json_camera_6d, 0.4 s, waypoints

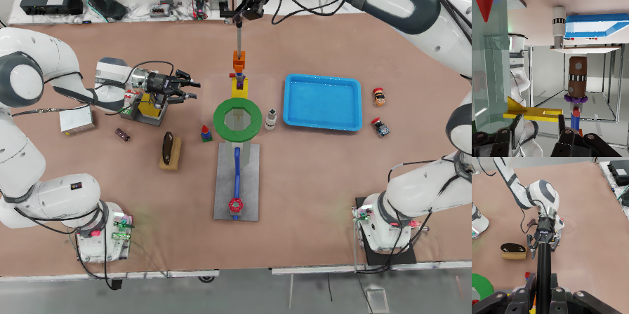R 10 -384 778, -60 26 75, 5 -93 36, 17. L -145 -243 1048, 98 19 -9, 22 -91 36, 41. Camera 1120, -2 -37 -93
{"right": {"position": [0.010, -0.384, 0.778], "rotation": [-0.797, -0.256, -0.547, 0.049, -0.930, 0.364], "gripper": 0.017}, "left": {"position": [-0.145, -0.243, 1.048], "rotation": [0.017, 0.367, 0.930, 0.215, -0.910, 0.355], "gripper": 0.041}}

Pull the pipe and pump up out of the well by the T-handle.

{"right": {"position": [0.013, -0.378, 0.782], "rotation": [-0.801, -0.253, -0.543, 0.048, -0.931, 0.363], "gripper": 0.000}, "left": {"position": [-0.145, -0.244, 1.048], "rotation": [0.016, 0.367, 0.930, 0.216, -0.910, 0.355], "gripper": 0.040}}
